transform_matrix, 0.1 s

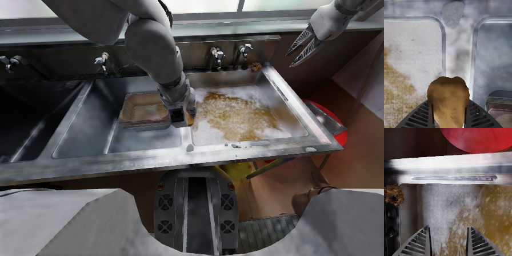R 565 -402 193, 32 3 -95, -94 -9 -32, 49. L 355 48 59, 29 -11 -95, -8 99 -14, 43. Base. Head 0 57. Camera 44 25 449, 55 0 -84, 0 -100 0
right matrix: 0.094 -0.943 0.319 0.565 -0.996 -0.088 0.033 -0.402 -0.003 -0.320 -0.947 0.193; gripper: 0.049
left matrix: -0.954 -0.083 0.289 0.355 -0.121 0.986 -0.115 0.048 -0.275 -0.145 -0.950 0.059; gripper: 0.043
base: 0.000 0.000 0.000
head: 0.000 1.001

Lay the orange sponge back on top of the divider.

right matrix: 0.092 -0.943 0.320 0.565 -0.996 -0.086 0.033 -0.402 -0.003 -0.322 -0.947 0.193; gripper: 0.050
left matrix: -0.950 -0.091 0.299 0.353 -0.124 0.988 -0.091 0.054 -0.287 -0.123 -0.950 0.055; gripper: 0.038
